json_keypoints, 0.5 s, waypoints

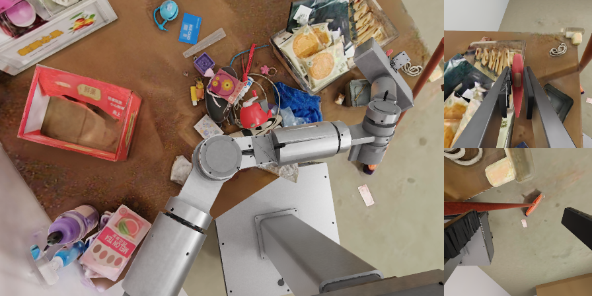R 412 -525 82, -3 0 -100, 2 -100 -1, 96. L 502 -221 193, 48 -53 -70, -82 -56 -14, 13. Camera 342 293 960, 0 -8 -100, -16 -98 8
{"right": {"points": [415.6, -525.7, 202.4, 411.4, -467.2, 82.7, 413.5, -583.1, 82.1]}, "left": {"points": [444.4, -157.8, 277.1, 488.9, -230.5, 191.1, 515.5, -212.4, 195.7]}}

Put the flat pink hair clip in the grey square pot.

{"left": {"points": [392.3, -181.6, 217.0, 439.4, -252.7, 132.0, 455.3, -240.7, 133.1]}}
